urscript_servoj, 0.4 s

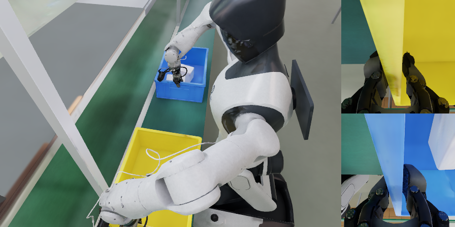R joints 50 -43 -85 -95 41 9 52, 329 -423 133, -18 -1 -98, 3 -100 1, 14. L joints 137 43 -95 -88 -44 0 -48, 342 458 137, -15 0 -99, 0 -100 0, 13. Camera 176 645 1042, 13 -66 -74, -98 -19 0
servoj([0.8728, -0.7513, -1.4821, -1.6584, 0.7197, 0.1500, 0.9151]) # right
rq_move(226) # right
servoj([2.3852, 0.7458, -1.6605, -1.5430, -0.7594, -0.0013, -0.8425]) # left
rq_move(227) # left

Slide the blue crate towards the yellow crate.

servoj([0.9265, -0.7788, -1.4584, -1.7328, 0.7595, 0.2148, 0.9312]) # right
rq_move(255) # right
rq_move(255) # left
